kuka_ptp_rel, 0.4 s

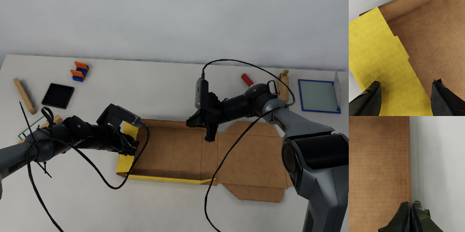R joints 12 125 -78 60 53 -118, 391 -57 46, 1 71 -70, 100 -2 0, 2. L joints -19 97 -46 -54 23 54, 316 114 64, 31 -42 -85, -51 -83 23, 42. Camera 14 -31 821, 45 3 -89, 6 -100 0

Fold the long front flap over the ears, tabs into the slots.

R: GRIP(0.0)
L: PTP_REL {A1 -6.18, A2 -0.52, A3 -0.82, A4 19.82, A5 -5.19, A6 -37.91}
L: GRIP(33.0)
